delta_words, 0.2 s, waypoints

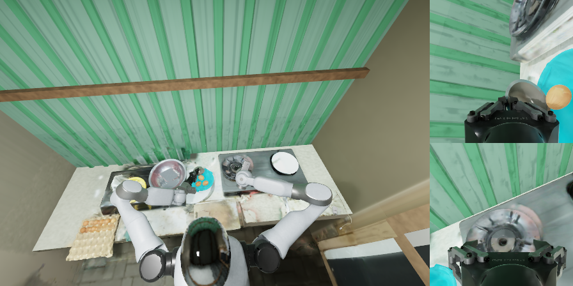R 160 1048 630, 7 72 69, 94 19 -29, 102. L -160 1136 666, 36 31 88, 11 92 -37, 7. Camera 1334, -2 77 63, 100 3 0

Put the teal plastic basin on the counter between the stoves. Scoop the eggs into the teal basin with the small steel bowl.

R right 0 tipleft 1 open 1 L right 16 down 28 near 17 tipaway 8 ccw 1 tipleft 2 close 7
